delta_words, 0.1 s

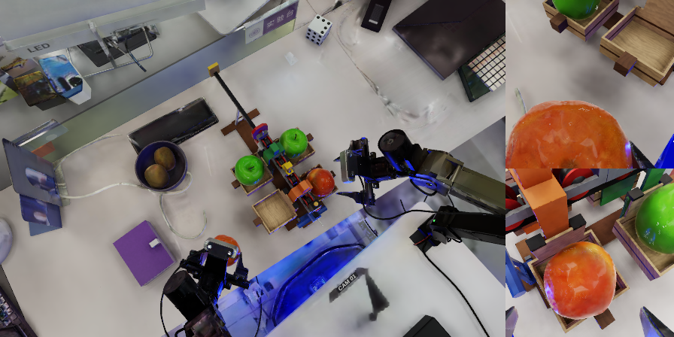R 234 920 199, -71 70 -1, -2 0 100, 82. L -61 929 14, 23 68 69, 95 -2 -30, 73. Camera 1062, 1 97 23, 100 -1 0

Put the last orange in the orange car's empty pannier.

R up 1 near 1 tipaway 0 open 1 L right 20 up 12 away 21 tipaway 1 cw 1 close 41
